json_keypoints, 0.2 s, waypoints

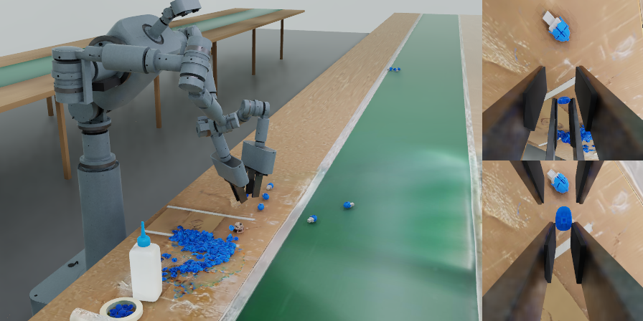R 393 -8 75, 21 31 -93, 81 -58 -1, 16. L 421 36 82, -10 -15 -98, 82 -58 1, 31. Camera 987 -1685 865, -31 89 -34, 94 33 0
{"right": {"points": [367.8, -44.8, 186.3, 378.6, 2.5, 75.1, 407.7, -18.4, 74.8]}, "left": {"points": [432.1, 53.8, 200.5, 441.4, 21.4, 82.5, 399.7, 50.8, 82.2]}}

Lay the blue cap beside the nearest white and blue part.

{"right": {"points": [367.8, -44.8, 186.3, 380.4, 1.2, 75.1, 405.9, -17.2, 74.8]}, "left": {"points": [431.4, 51.4, 200.2, 440.5, 19.6, 82.2, 399.8, 48.5, 81.9]}}
